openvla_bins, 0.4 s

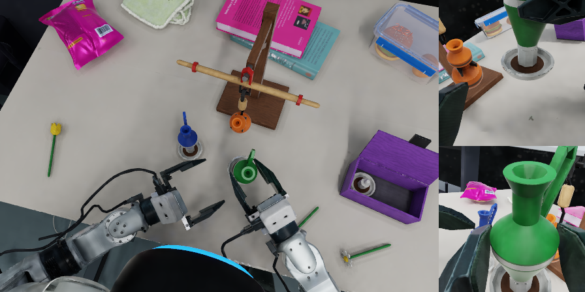R 45 44 556, -53 -83 19, 85 -53 7, 42. L -18 69 598, 89 -40 22, 41 91 2, 79. Camera 693, 0 -37 -93

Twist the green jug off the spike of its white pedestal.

126 128 128 129 129 128 85 128 128 128 128 128 128 247
